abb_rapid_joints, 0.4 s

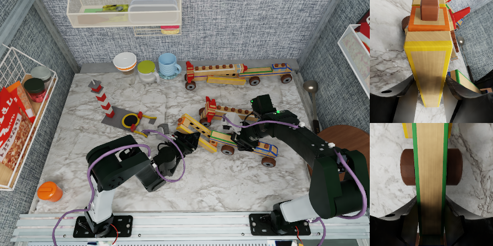R joints 12 86 55 -42 -26 -55, 281 -198 70, 19 48 -86, 95 -33 2, 32. L joints -53 116 31 82 -28 -55, 320 -19 81, 91 -41 -5, -21 -56 80, 32. Camera -117 3 859, 54 1 -84, -1 -100 -2
T_ROB_R: MoveAbsJ [12.0,85.6,55.0,-41.5,-25.9,-55.3], vmax, fine, tool0;
T_ROB_R: g_MoveTo 32.0;
T_ROB_L: MoveAbsJ [-53.0,116.0,30.5,82.1,-28.4,-54.9], vmax, fine, tool0;
T_ROB_L: g_MoveTo 31.5;

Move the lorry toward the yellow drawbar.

T_ROB_R: MoveAbsJ [11.9,86.3,53.6,-40.4,-26.1,-54.7], vmax, fine, tool0;
T_ROB_R: g_MoveTo 0.0;
T_ROB_L: g_MoveTo 0.0;
